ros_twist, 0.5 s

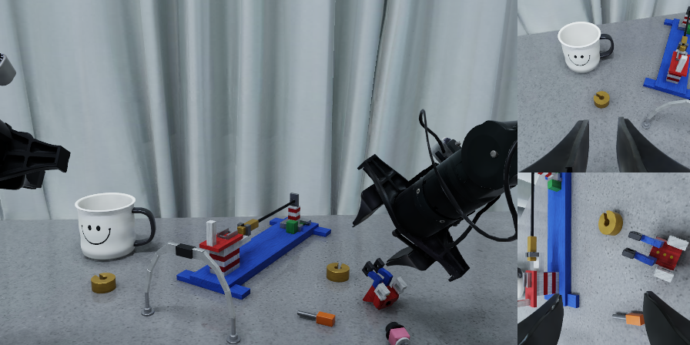R 336 -137 114, 69 32 -65, -39 -59 -71, 55. L 270 258 216, 84 -15 -53, -19 -98 -2, 20. Camera -287 31 369, 96 -3 -27, -3 -100 0

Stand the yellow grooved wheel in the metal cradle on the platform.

right_twist: {linear: {x: -0.089, y: -0.001, z: -0.033}, angular: {x: 0.22, y: 0.60, z: -0.34}}
right_gripper: {position: 0.056}
left_twist: {linear: {x: 0.001, y: -0.001, z: 0.000}, angular: {x: 0.00, y: 0.00, z: -0.01}}
left_gripper: {position: 0.020}
